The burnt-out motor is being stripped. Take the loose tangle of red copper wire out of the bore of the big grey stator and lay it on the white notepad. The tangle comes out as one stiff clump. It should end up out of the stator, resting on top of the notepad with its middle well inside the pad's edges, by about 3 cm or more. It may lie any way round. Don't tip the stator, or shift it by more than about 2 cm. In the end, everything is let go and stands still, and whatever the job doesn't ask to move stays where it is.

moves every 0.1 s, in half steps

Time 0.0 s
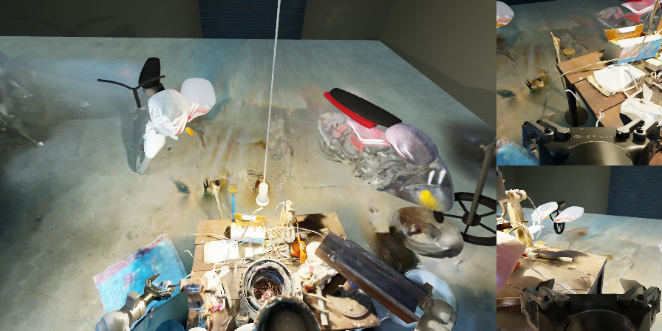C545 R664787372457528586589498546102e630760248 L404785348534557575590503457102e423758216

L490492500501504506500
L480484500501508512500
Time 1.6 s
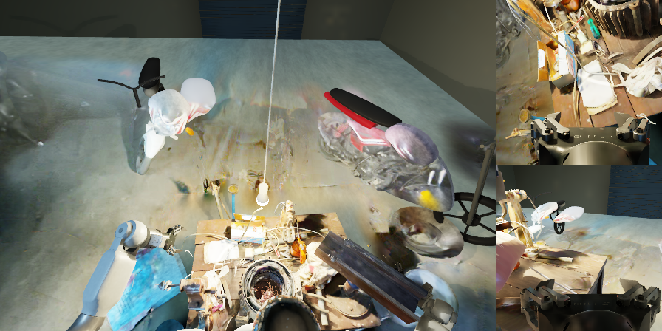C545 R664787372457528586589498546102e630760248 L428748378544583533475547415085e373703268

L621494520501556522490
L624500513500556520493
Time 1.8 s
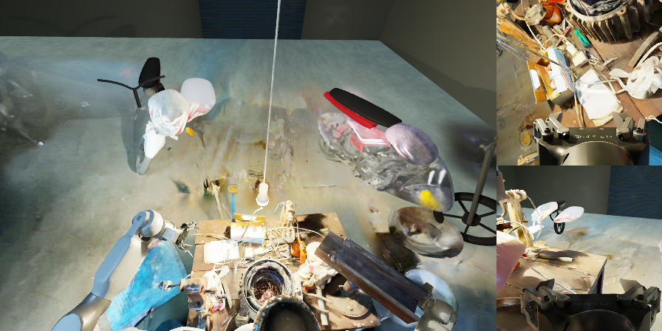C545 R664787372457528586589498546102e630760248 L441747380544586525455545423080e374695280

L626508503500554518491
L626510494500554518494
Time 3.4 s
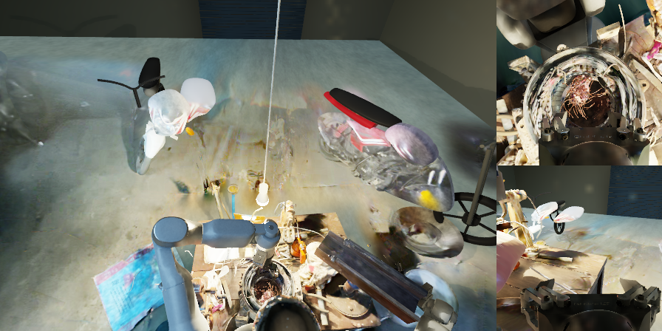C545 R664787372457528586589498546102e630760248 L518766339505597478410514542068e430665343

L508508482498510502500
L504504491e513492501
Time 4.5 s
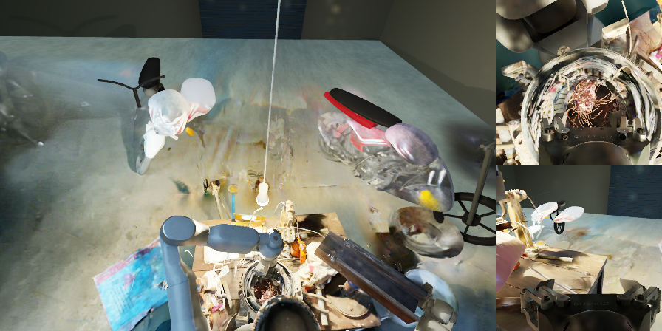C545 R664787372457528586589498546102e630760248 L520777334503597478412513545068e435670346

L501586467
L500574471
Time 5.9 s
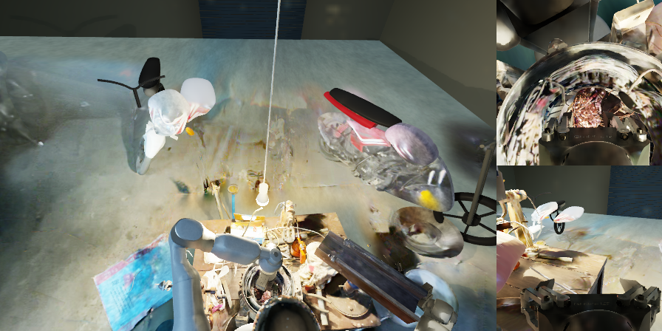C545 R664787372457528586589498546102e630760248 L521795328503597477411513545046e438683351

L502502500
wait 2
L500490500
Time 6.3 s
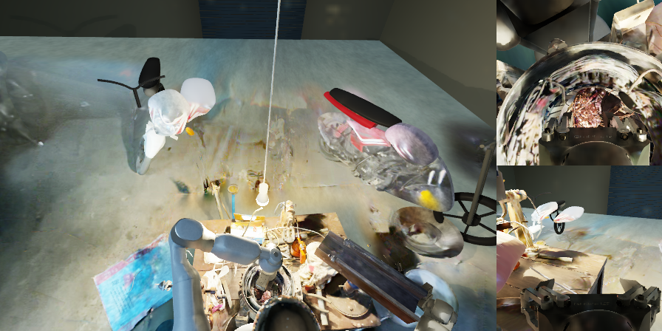C545 R664787372457528586589498546102e630760248 L521795328503597477411513544046e438683351

L500480502
L501450506
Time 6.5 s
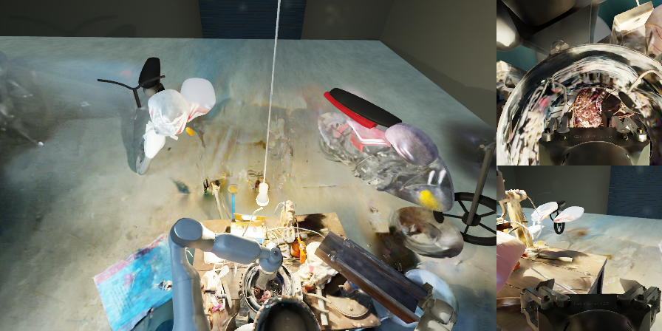C545 R664787372457528586589498546102e630760248 L520792328503597477411513544045e437681350

L503428512500502500460
L506396519506496499460
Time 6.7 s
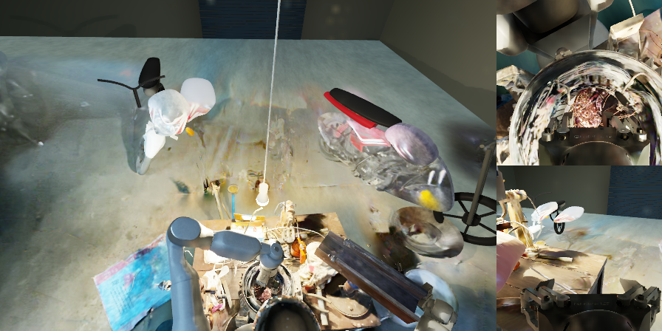C545 R664787372457528586589498546102e630760248 L521784329502597476411513544044e436675349

L503376524508488500460
L486394540517474504490
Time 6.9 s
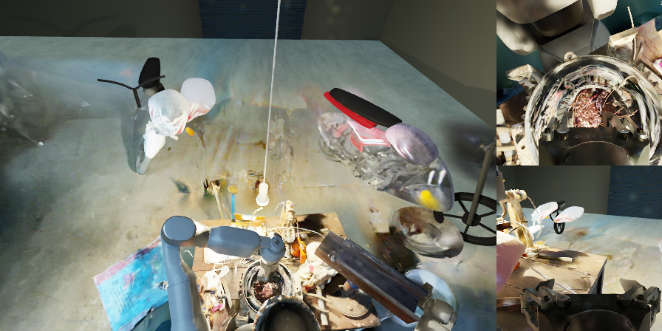C545 R664787372457528586589498546102e630760248 L520772332503598480408510538044e434668345

L467428553525462509490
L460466542518474506490
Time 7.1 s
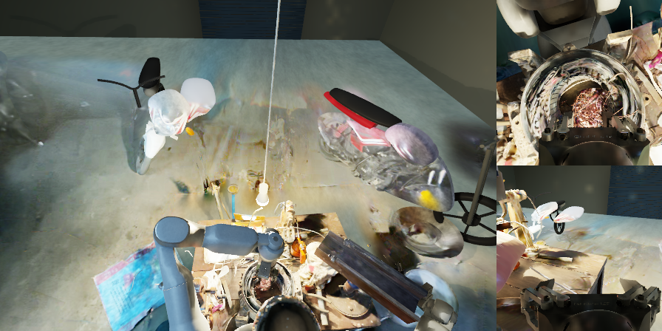C545 R664787372457528586589498546102e630760248 L517766337502599489404505527044e431662342

L466490532509490502490e477466472
L479502517e490476484
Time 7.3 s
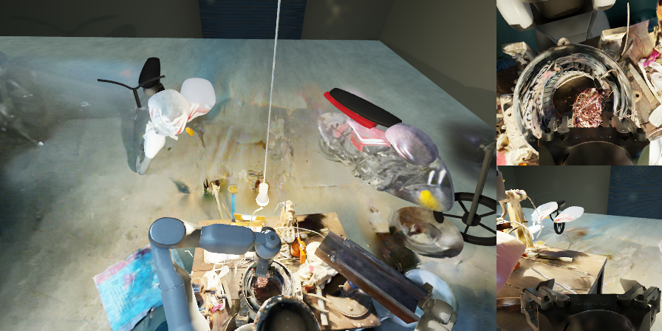C545 R664787372457528586589498546102e630760248 L514766339502600491403504525044e429659340

L491498506
hold
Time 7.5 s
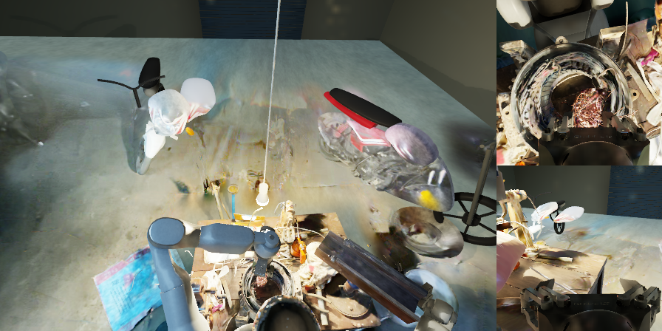C545 R664787372457528586589498546102e630760248 L514765340501600491403504525044e429658339

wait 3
L488500511502496500490
L476498522504494501490
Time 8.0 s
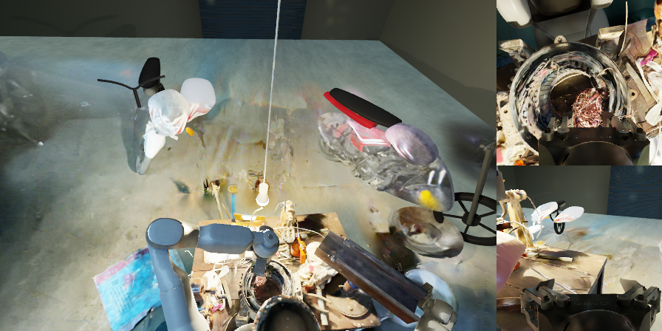C545 R664787372457528586589498546102e630760248 L512765341502600492403504523044e427658338

L453498545509490502490
L436498563513488503490e460482468
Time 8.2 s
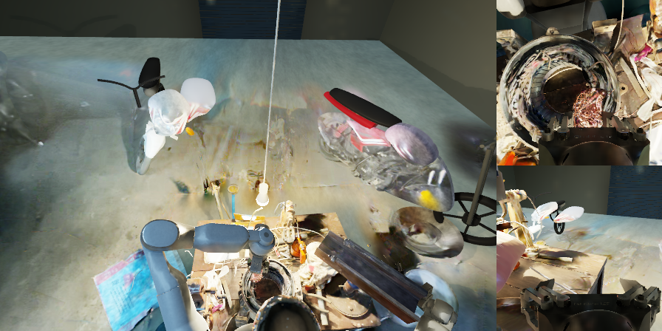C545 R664787372457528586589498546102e630760248 L507765346501600496402502520044e423658336

L417500578517484504490e450482460
L409502586518482506490
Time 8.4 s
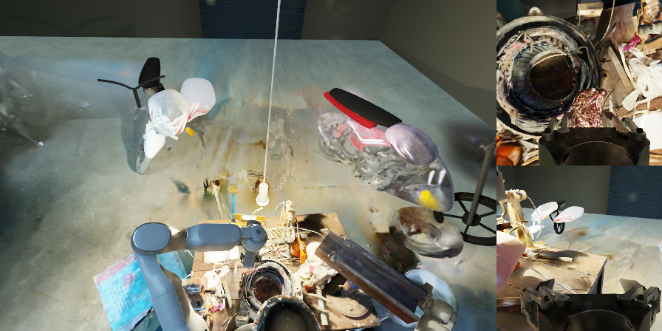C545 R664787372457528586589498546102e630760248 L498765355500600502401499514044e418656332

L405508587515484505490
L406510591515486503490
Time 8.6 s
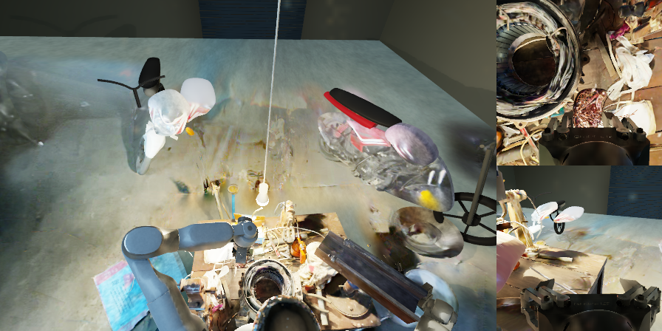C545 R664787372457528586589498546102e630760248 L489766364498600508400497509044e412658329

L406518591513486501490
L407524588509488502490e460520478
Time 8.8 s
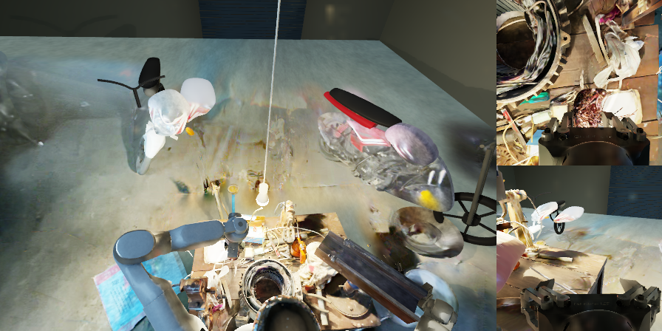C545 R664787372457528586589498546102e630760248 L479768373497599512400496505044e407661326

L410544584505492503490e469528489
L412554583504494501490
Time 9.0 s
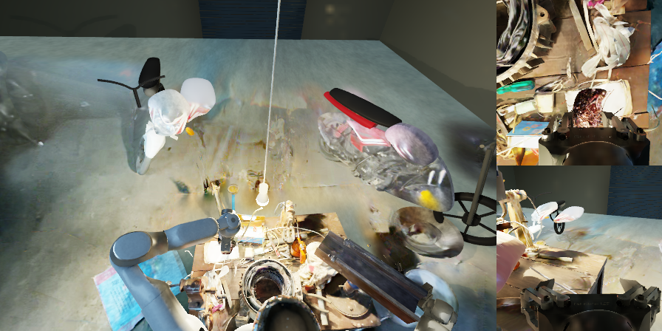C545 R664787372457528586589498546102e630760248 L471772381496599514400495504044e404664325

L423580568
L432596560
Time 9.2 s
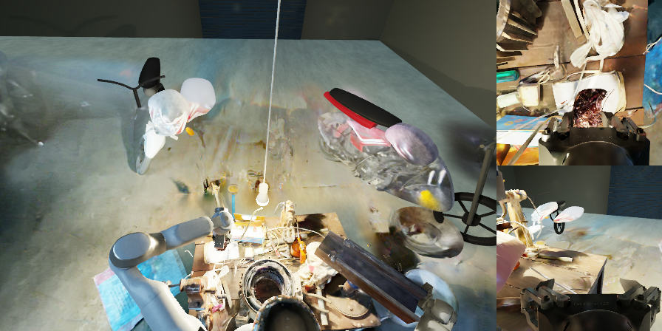C545 R664787372457528586589498546102e630760248 L463781388496599515400496503044e402669326

L450614542
L462622533
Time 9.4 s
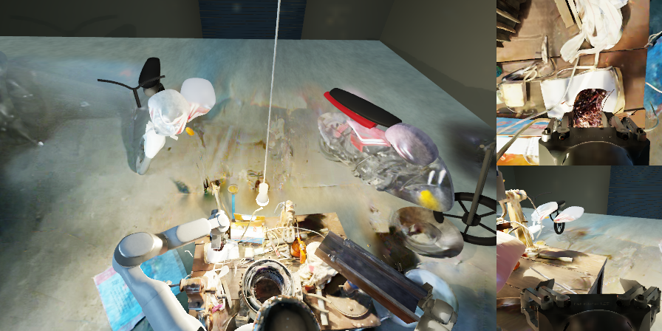C545 R664787372457528586589498546102e630760248 L459792392496599515400496502044e402674329

L477616517
L486604509
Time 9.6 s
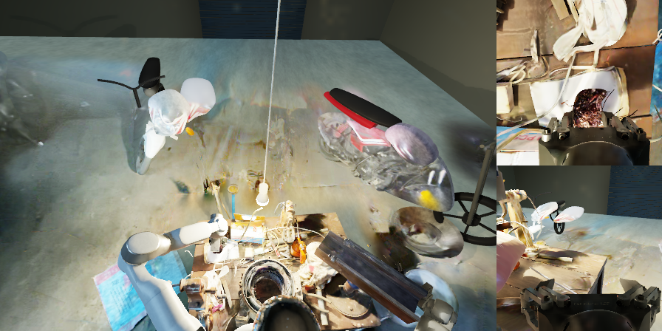C545 R664787372457528586589498546102e630760248 L457804394496599514400496502044e403680332

L493572506
L496550501
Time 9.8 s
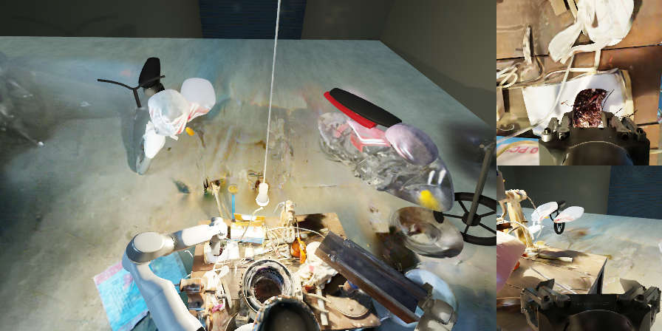C545 R664787372457528586589498546102e630760248 L456810394496599514400496502044e405683334

L499530504
L500526502
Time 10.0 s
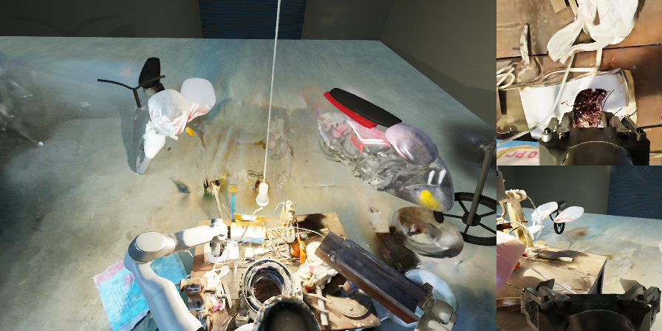C545 R664787372457528586589498546102e630760248 L457813394496599514400496502044e405684335

L498514502
L498506502
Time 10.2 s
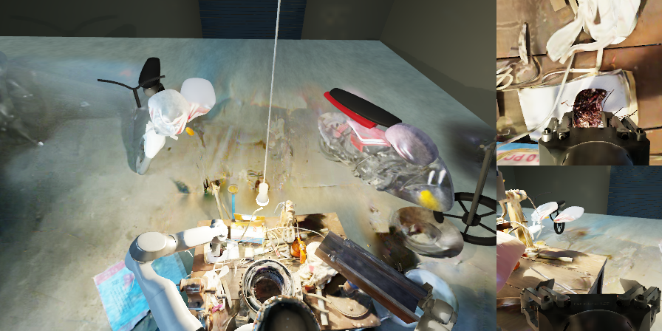C545 R664787372457528586589498546102e630760248 L456814394496599514400496502044e406685335

hold
hold
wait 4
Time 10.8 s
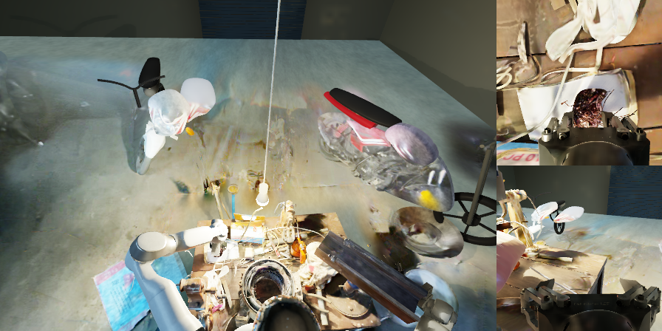C545 R664787372457528586589498546102e630760248 L456814394496599514400495502044e406685335

L502498500500500500525
L500498500500500500525
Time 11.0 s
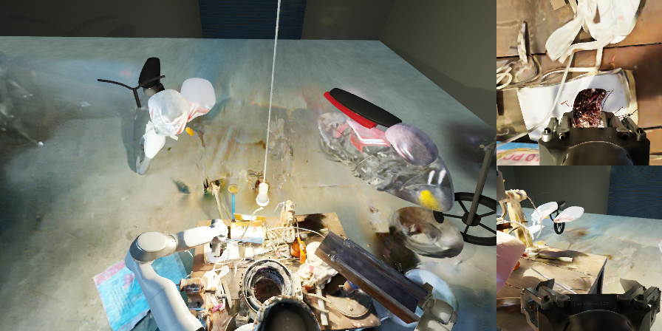C545 R664787372457528586589498546102e630760248 L456814394496599514400495502053e406685335

L500486500500500500522
L500474498500500500507
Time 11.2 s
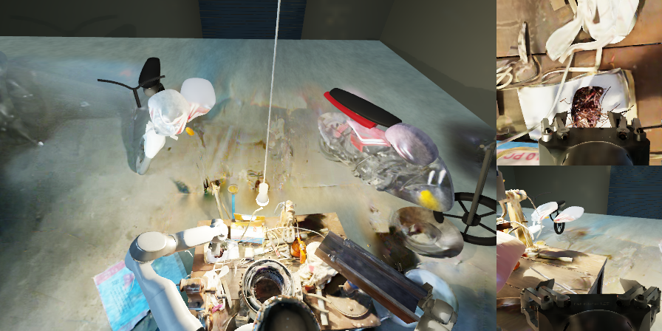C545 R664787372457528586589498546102e630760248 L456813394495599514400495502067e405684335

L499444496
L498422492
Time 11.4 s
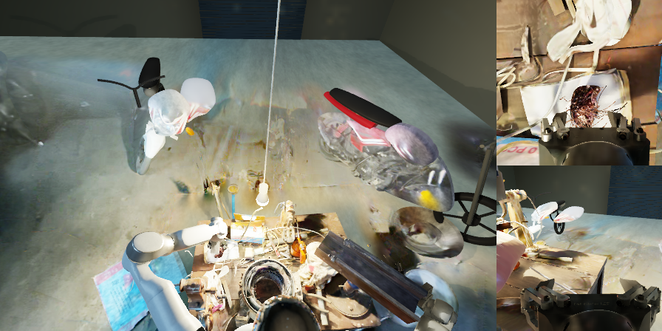C545 R664787372457528586589498546102e630760248 L456807393495599514400495501067e404681333

L501402496
L500398492
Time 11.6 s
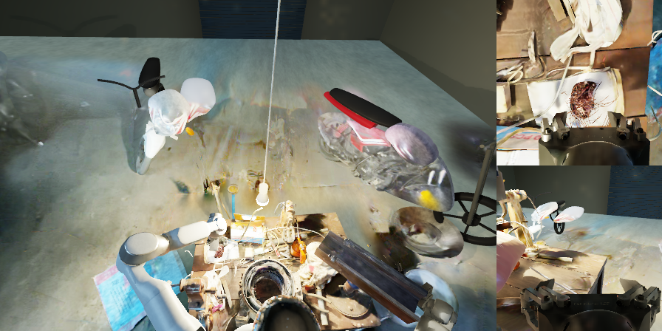C545 R664787372457528586589498546102e630760248 L455797393495599514400495501067e402677330

L501420494
L501446496
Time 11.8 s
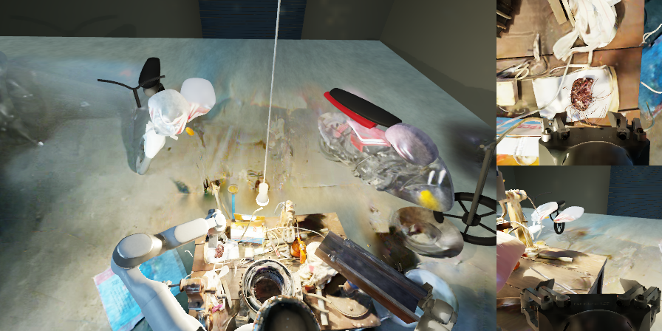C545 R664787372457528586589498546102e630760248 L455790393495599514400495502067e401674327

L499478494e500480492
L500492498e503486497
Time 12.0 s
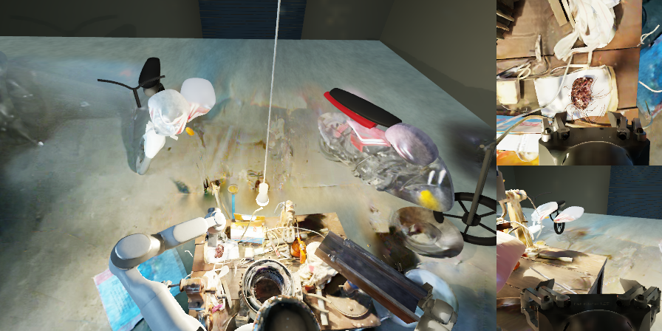C545 R664787372457528586589498546102e630760248 L455788393496599514400495502067e400672326

hold
hold
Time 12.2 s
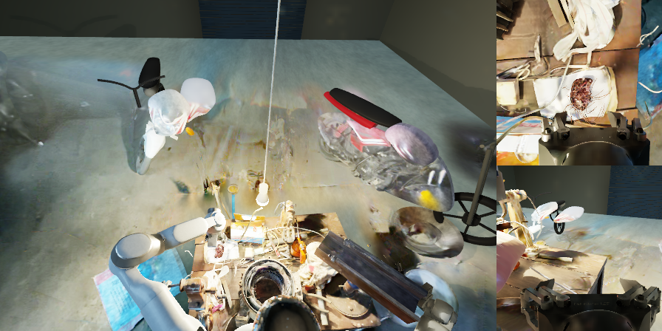C545 R664787372457528586589498546102e630760248 L455788392496599514400495502067e401672326

hold
hold
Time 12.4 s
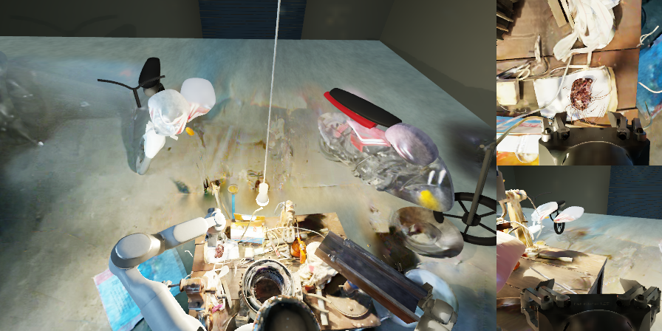C545 R664787372457528586589498546102e630760248 L455788392496599514400495502067e401672326

hold
hold
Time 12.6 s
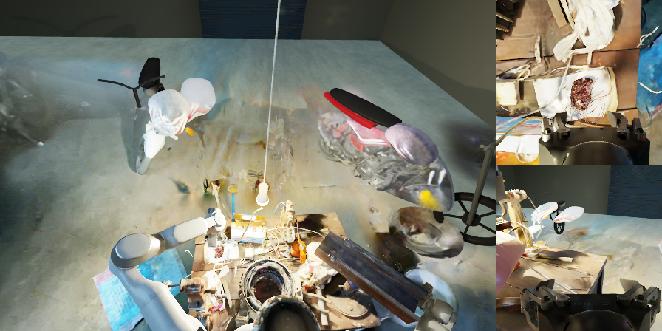C545 R664787372457528586589498546102e630760248 L455788392496599514400495502067e401672326

hold
hold
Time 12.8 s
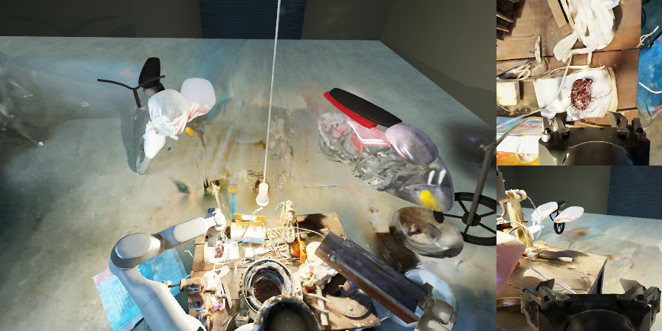C545 R664787372457528586589498546102e630760248 L455788392496599514400495502067e401672326

hold
hold
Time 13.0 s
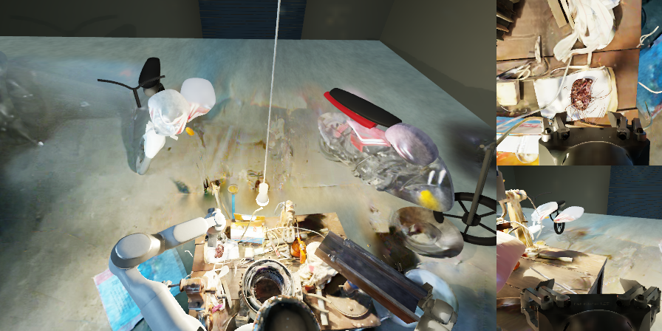C545 R664787372457528586589498546102e630760248 L455788392496599514400495502067e401672326

hold
hold
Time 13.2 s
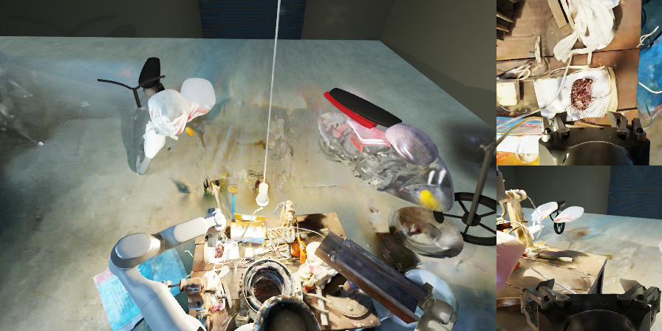C545 R664787372457528586589498546102e630760248 L455788392496599514400495502067e401671326

done
